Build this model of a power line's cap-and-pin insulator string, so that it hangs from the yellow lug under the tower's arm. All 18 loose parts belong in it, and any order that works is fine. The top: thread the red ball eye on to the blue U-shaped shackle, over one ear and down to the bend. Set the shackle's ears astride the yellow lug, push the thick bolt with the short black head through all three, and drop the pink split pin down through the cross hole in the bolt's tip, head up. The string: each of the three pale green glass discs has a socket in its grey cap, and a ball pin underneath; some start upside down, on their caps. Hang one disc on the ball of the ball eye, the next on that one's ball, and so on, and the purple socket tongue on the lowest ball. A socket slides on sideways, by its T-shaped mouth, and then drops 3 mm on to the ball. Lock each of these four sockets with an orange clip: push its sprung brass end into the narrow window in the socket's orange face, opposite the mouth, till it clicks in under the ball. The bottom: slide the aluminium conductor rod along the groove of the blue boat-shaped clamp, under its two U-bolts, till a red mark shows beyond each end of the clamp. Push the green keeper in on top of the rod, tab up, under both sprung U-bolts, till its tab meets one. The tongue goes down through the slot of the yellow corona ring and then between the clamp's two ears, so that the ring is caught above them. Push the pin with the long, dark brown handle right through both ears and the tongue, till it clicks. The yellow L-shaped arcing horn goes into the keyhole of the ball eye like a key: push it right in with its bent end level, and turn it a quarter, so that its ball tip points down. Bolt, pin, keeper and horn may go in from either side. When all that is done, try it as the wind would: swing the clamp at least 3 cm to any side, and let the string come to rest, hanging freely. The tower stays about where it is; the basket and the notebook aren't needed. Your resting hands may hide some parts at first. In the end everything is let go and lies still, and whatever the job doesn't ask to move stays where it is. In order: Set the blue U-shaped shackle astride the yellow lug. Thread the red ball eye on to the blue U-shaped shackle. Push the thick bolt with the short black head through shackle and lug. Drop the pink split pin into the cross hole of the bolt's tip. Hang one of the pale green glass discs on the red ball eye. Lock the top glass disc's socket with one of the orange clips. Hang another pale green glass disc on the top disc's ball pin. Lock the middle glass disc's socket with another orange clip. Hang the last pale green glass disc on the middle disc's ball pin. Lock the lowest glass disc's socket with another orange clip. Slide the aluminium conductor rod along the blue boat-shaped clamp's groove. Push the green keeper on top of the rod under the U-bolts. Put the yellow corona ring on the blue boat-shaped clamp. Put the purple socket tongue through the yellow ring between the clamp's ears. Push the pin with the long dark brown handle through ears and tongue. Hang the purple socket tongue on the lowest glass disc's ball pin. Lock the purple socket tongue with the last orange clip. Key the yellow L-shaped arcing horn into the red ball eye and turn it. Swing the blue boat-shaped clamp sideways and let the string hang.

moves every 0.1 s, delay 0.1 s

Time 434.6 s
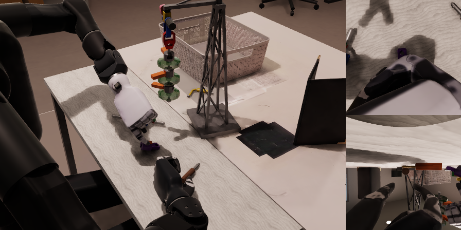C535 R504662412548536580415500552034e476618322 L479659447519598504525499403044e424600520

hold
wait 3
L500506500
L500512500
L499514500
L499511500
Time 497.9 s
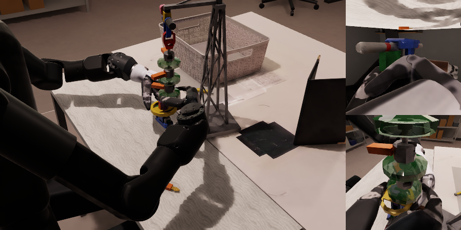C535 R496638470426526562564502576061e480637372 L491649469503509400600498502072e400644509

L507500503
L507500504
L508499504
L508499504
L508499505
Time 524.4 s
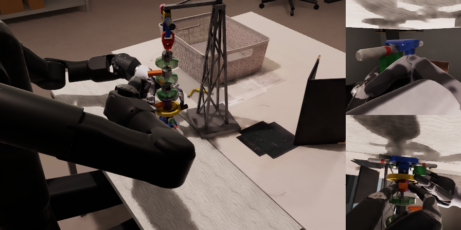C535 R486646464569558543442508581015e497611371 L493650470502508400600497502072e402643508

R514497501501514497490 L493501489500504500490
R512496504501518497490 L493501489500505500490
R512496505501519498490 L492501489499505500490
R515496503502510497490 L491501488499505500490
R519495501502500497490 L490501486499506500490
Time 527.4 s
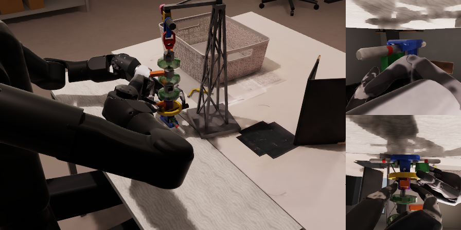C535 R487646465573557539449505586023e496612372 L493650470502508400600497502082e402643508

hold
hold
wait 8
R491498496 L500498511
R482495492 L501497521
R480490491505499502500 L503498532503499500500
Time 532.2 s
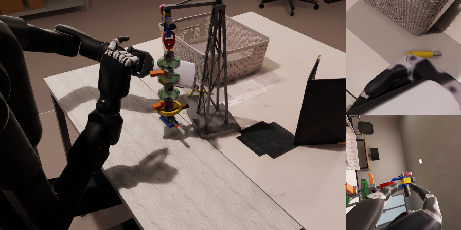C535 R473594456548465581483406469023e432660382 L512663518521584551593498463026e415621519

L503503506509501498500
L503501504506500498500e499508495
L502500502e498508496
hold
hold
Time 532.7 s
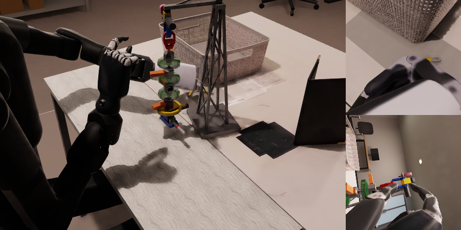C535 R472594457548465581483406469023e432660382 L513663520523578557593500462026e416622517

hold
hold
hold
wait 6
L501506502
L501510504
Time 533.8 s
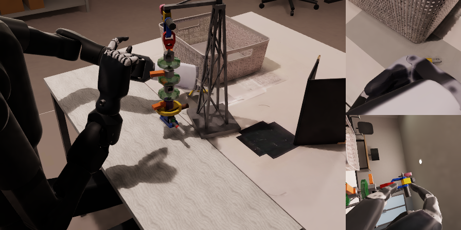C535 R472594457548465581483406469023e432660382 L513664520523578557593500463026e415623517

L501511503
L501510502
L502508501
L501507501
L501507501
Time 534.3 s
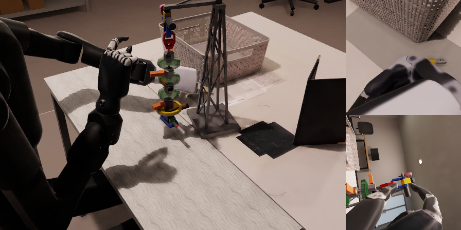C535 R472594457548465581483406469023e432660382 L513668522523579557593500463026e416625515

L501507501e499509494
L501506500500500500487e498509495
L500506498499500500487
L500503498500501500491
L500503499
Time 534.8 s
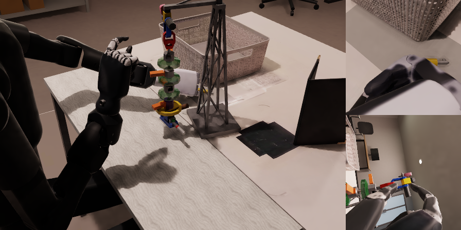C535 R472594457548465581483406469023e432660382 L514670522524578558593500462010e416627514

L500502499500500500494
hold
hold
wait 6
L498493500
L497486500
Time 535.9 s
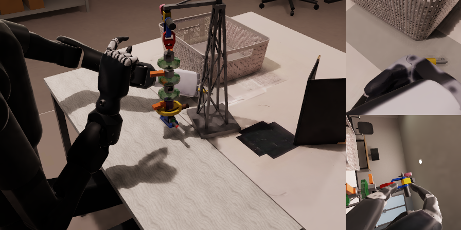C535 R472594457548465581483406469023e432660382 L514670522523578558593500463004e415627514

L498481499
L497480501
L499484502
L501490502
L501496502
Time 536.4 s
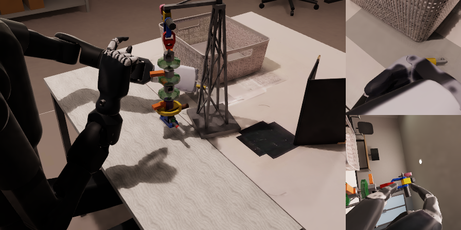C535 R472594457548465581483406469023e432660382 L512665521523578558593500462004e414625516

L500497502
L500497502
L500497502
L501497502
L501497502
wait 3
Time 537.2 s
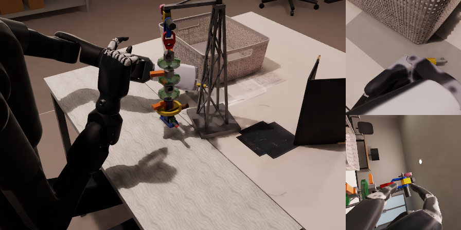C535 R472594457548465581483406469023e432660382 L512665521523578558593500462004e413625518

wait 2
L494494495492501497500
L488487490485502495500
L484482490482503493500
L482484491482503493500
L481485491482502493500
L481484491481502494500
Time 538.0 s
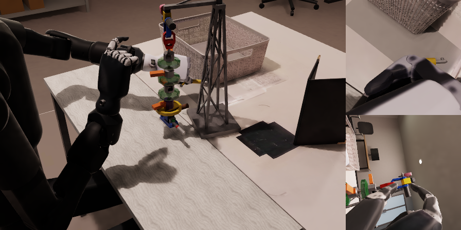C535 R472594457548465581483406469023e432660382 L506657515534589532590480461004e404625522

L481484490481503493500
L481484492482502493500
L480486492482502494500
L480486491482502494500
L480485492482502493500
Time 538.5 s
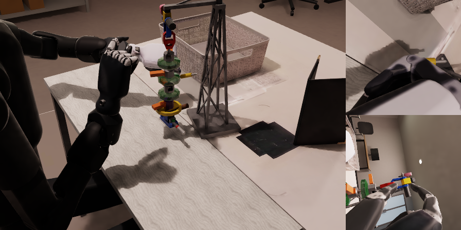C535 R472594457548465581483406469023e432660382 L499649510544590503585459466004e394627525

L479486491481502493500
L479487491481502494500
L479487491482503494500
L480487490482503494500
L481487490482502494500
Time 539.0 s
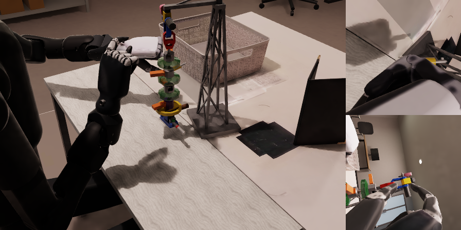C535 R472594457548465581483406469023e432660382 L490639504554578469577439481004e382631525

L481487490482502494500
L481487489482503494500
L482488489481503494500
L483487488481502494500e483517487
L484488488481502494500e485518485
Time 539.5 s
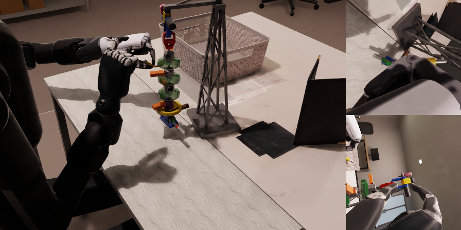C535 R472594457548465581483406469023e432660382 L482631499560558444569428499004e374636522

L484486486480503494500
L485487486481503494500
L486486486481502494500
L488486485481503494500
L489486485481503494500
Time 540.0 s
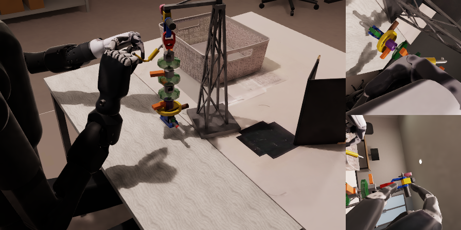C535 R472594457548465581483406469023e432660382 L476624493561533428562424518004e369642517

L490485485481502493500
L490485484480502493500
L491485484480503494500
L493485484480503494500
L495484484480502494500
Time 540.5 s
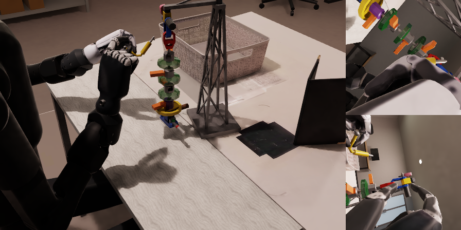C535 R472594457548465581483406469023e432660382 L471615486559501419555427540004e368650508

L496484483480502494500
L497484483480503494500
L498483482480503494500
L499483482480503494500
L499483481480503493500
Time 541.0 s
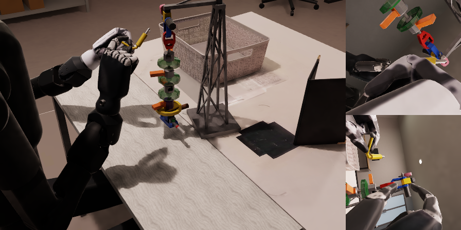C535 R472594457548465581483406469024e432660382 L470605478553465423549439562004e373658494

L501483480480503494500e517517458
L502483479479503494500
L502481480479503494500
L503482480479504494500
L503483480480504494500
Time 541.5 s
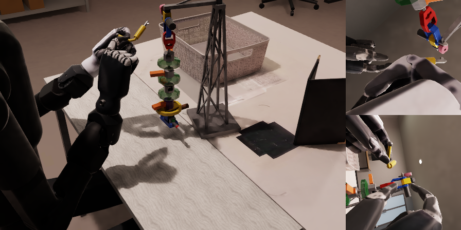C535 R472594457548465581483406469024e432660382 L470596469544436437547456577004e381664477

L503483480481503494500
L502490487488502497500
L502496493495501499500
L501501499
L501502500
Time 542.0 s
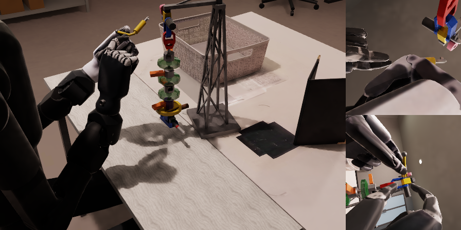C535 R472594457548465581483406469024e432660383 L471591464537424447547466581004e387665465

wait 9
R503496508500502500500
R506492516500505500500
R504491514501503500500
R504490513
R506492512501501500500
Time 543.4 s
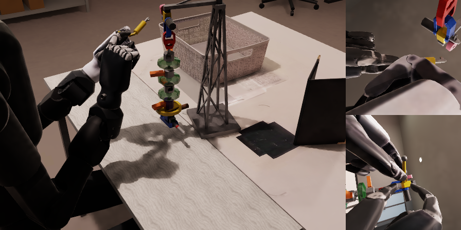C535 R474593461550465579482406470024e432659387 L471591464538424447547467582004e387665465

R507492512
R504494508
R503495506
R504496506
R505496507
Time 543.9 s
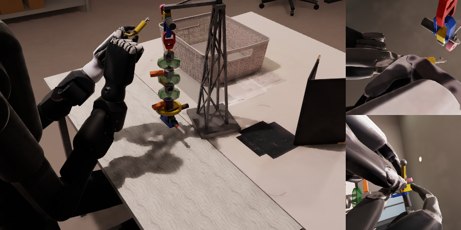C535 R476591465551465579482406470024e434657392 L471591464538424447547467582004e387665465

R504496506
R504495505
R504495506
R503496505
R502497503500500500472
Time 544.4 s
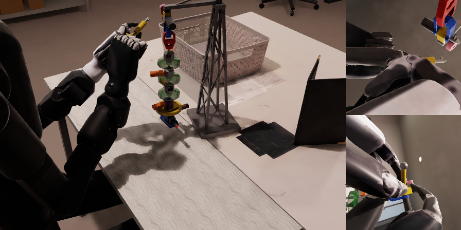C535 R478590468551465578481406470024e436656394 L471591464538424447547467582004e387665465

R501498501500500500472
R501498500500500500492
R501499500500500500492
R501499500500500500492
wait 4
L500500500501500500521
L500500500501500500521
L500500500500500500512
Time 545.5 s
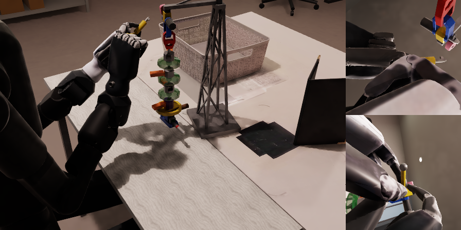C535 R478589468551465579482406470012e437656395 L471591464538424448547467582013e387665465

hold
hold
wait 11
L496508506
L492516511
L492519514502504502532
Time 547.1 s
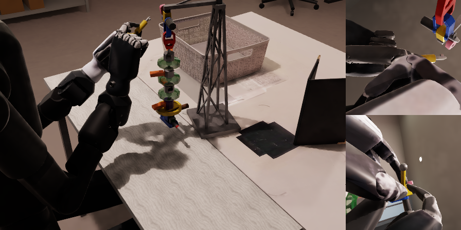C535 R478589468551465579482406470012e437656394 L469593466537423447547466582014e385665468

L493518514504508504532
R504510490496495502493 L495508511508512504518
R507519479492489504493 L498500507511514504506
R510525473489488504493 L499495506512515505500
R509525473488488502493 L499493507512515507500
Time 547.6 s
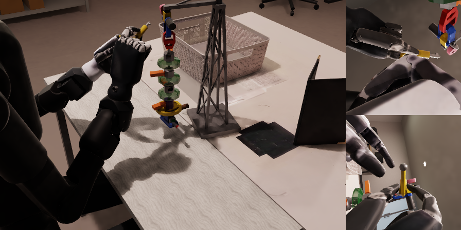C535 R480593463542473587491404475012e440657385 L468598469529432433567464565043e378662485

R511522477488487502493 L497491510513514508500
R515519480487487501493 L496490512513513508500
R521515484487487501493 L496490512514511509500
R524511486487487500493 L496491510514511510500
R526504488489489499493e551473463 L497494507515511510500
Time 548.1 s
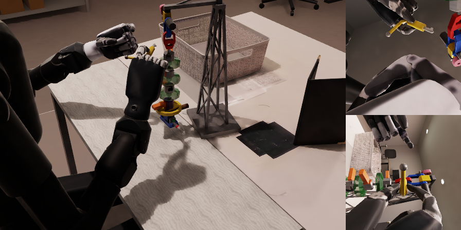C535 R485601455521490597501401489012e451656368 L467596473522448418584468543043e376651507

R528500489490490499493e552468466 L500498504515510509500e500453548
R520498499493494497493 L503502503515510509500e501451545
R513497507496499497493 L504506503517511510500
R503497508e516488499 L503504509517510510500
R500498504e514489495 L502503514516508510500
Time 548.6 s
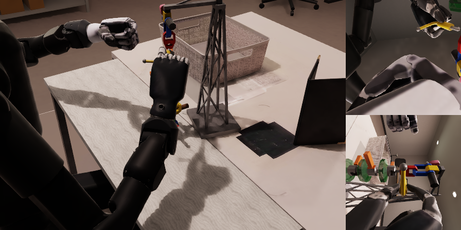C535 R493602454510500600502400500012e467647358 L466598474509475404596477515043e377628527

L505500520516505510500e503445529
R503498498 L508498523516504511500e505439527
R502499499 L522494516516501509500
Re508493496 L534491506513499506500
Re509492495 L536491497510499505500
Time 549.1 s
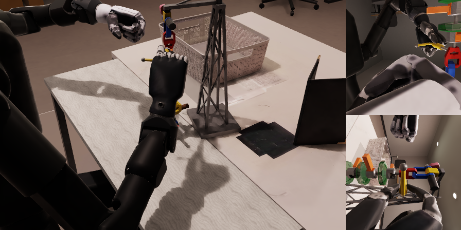C535 R494601454510500600501400500012e470644357 L471599482507497400599492507043e381609536

L535492491510499504500e538465501
L532491490510499503500e534462500
L528491492510499502500
L524490493508499502500
L516494495504499501500
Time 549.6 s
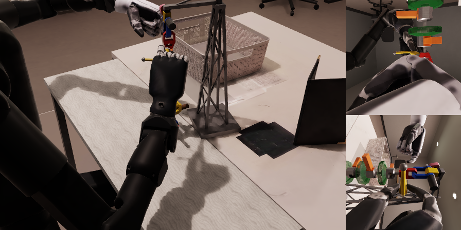C535 R494601454510501600501400500012e472643356 L487597479509514401600499509043e396596536

Re507494497 L513495495504499500500e511476499
Re507493497 L512497497505499501500e509473499
L510495497506500501500
L510492499504499499500
L509494498503499500500
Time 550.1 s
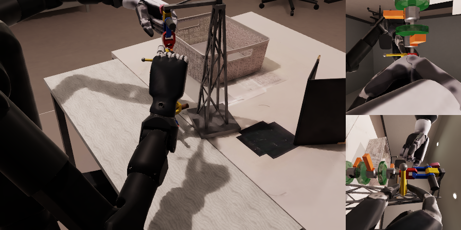C535 R494601454509501600501400501012e473641355 L492596478510520403599500510043e402588535

L508498497503499501500e507477497
L508498497503499501500e506473497
L507496498504500500500
L505495501
L502497500
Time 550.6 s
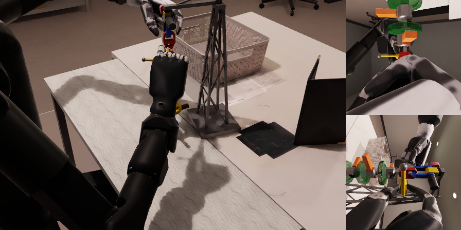C535 R494601454510501600501400501012e473641355 L495596477512525404599501512043e405581534

hold
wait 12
L501501495500501500500
L501503490500503499500
L501503488500503499500
L501503493e503486498
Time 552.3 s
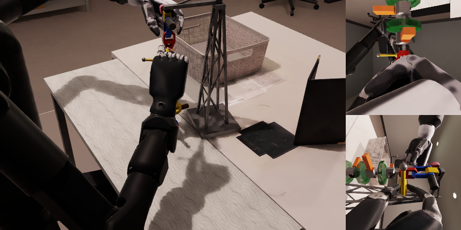C535 R494601454510501600501400500012e473641355 L496595474509525404600500509043e406579533

L501503495e502481498
L500502496
L500499495
L500500493
L500502493e503486497
